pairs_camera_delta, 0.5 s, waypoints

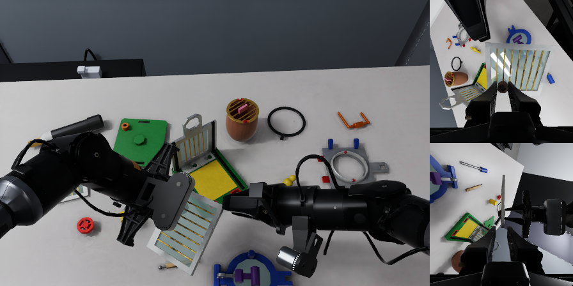R 33 99 586, -86 8 50, -49 -38 -79, 24. L -66 103 625, 48 38 79, -42 89 -17, 21. Camera 719, 0 -59 -81

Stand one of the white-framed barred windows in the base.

R: position x=-35 y=+7 z=+17 rotation rx=-0.4 ry=+0.5 rz=+0.8 grip=-1 | L: position x=+0 y=+0 z=+0 grip=-21
